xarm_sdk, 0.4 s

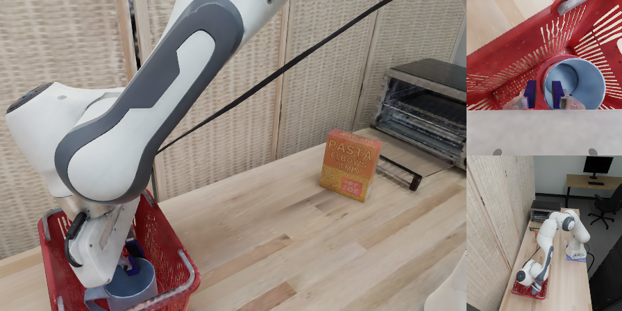R 359 427 107, -17 -26 -95, -84 55 0, 21. Camera -77 519 560, 72 -47 -51, -55 -84 1
arm.set_servo_cartesian([359.4, 426.6, 106.9, 179.7, -18.2, -123.0])
arm.set_gripper_position(224)

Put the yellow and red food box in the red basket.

arm.set_servo_cartesian([358.1, 424.8, 108.7, 179.7, -18.2, -122.9])
arm.set_gripper_position(236)
